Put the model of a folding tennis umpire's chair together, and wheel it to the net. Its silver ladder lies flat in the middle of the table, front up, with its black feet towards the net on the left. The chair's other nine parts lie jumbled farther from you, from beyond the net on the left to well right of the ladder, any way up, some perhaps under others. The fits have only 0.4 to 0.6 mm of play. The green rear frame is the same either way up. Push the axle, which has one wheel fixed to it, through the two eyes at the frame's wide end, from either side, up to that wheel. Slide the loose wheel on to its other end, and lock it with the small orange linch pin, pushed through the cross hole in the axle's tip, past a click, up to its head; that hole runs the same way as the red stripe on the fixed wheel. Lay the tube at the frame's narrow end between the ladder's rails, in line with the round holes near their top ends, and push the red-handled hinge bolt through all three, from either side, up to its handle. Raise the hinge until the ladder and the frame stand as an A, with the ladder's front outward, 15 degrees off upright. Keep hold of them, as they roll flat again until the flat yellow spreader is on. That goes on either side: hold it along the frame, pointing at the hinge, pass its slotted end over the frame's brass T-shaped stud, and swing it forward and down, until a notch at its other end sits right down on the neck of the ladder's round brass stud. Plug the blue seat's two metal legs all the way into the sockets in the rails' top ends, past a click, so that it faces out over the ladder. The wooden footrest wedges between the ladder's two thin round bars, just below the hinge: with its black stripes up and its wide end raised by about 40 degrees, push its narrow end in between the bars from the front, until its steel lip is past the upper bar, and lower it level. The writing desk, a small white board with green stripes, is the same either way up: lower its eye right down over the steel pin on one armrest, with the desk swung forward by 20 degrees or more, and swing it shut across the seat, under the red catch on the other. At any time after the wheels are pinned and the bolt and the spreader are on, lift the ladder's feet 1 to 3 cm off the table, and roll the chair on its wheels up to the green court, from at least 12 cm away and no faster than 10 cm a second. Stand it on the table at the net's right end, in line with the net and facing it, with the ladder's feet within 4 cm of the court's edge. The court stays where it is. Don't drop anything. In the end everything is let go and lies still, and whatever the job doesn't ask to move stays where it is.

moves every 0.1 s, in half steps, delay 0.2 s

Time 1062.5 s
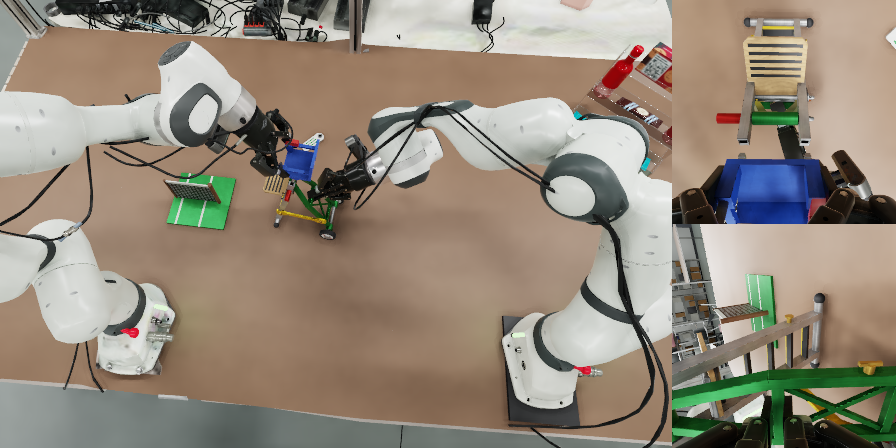C567 R485760383413546481548587490011e604649340 L476722386550586490521500598077e364623314

L496508499
L496506499
L496506499
L496504499
L497504497
hold
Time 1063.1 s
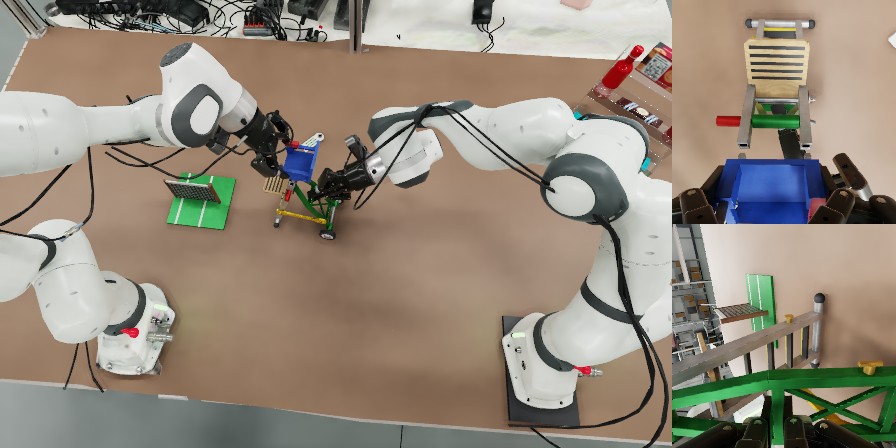C567 R485760383413546481548587490011e604649340 L475723386549586490520500598077e364623315

hold
hold
hold
hold
L499500499
